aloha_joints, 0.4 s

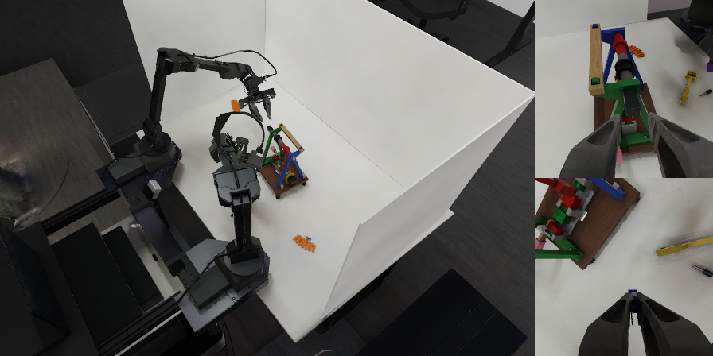R joints 65 -3 33 -24 54 139, 194 -16 190, 34 1 -94, -81 -51 -29, 3. L joints -2 22 10 -65 86 129, 383 101 233, -19 -90 -40, -97 24 -9, 24. Camera -222 -696 1231, 36 46 -81, 79 -61 0
[-0.027, 0.387, 0.177, -1.128, 1.502, 2.255, 0.35, 1.140, -0.048, 0.577, -0.414, 0.950, 2.428, 0.05]

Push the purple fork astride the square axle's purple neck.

[-0.215, 0.478, 0.057, -1.415, 1.740, 2.297, 0.35, 0.837, -0.310, 0.558, -0.196, 0.912, 2.468, 0.00]
